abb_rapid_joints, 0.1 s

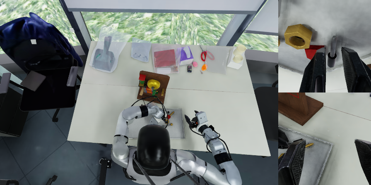R joints 43 -74 -35 -36 74 12 12, 248 -225 146, 81 37 -46, 41 -91 0, 60. L joints -90 14 -85 24 62 -46 -35, 270 -91 22, 21 -30 -93, 72 69 -6, 19. Camera -33 51 1038, 41 2 -91, 4 -100 -1
T_ROB_R: MoveAbsJ [43.5,-74.0,-34.9,-36.1,73.6,11.6,12.5], vmax, fine, tool0;
T_ROB_R: g_MoveTo 59.6;
T_ROB_L: MoveAbsJ [-89.6,14.3,-84.5,24.2,61.8,-46.1,-34.6], vmax, fine, tool0;
T_ROB_L: g_MoveTo 18.5;

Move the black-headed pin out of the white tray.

T_ROB_R: g_MoveTo 60.2;
T_ROB_L: MoveAbsJ [-89.2,13.9,-85.3,24.7,62.3,-46.1,-34.6], vmax, fine, tool0;
T_ROB_L: g_MoveTo 0.0;
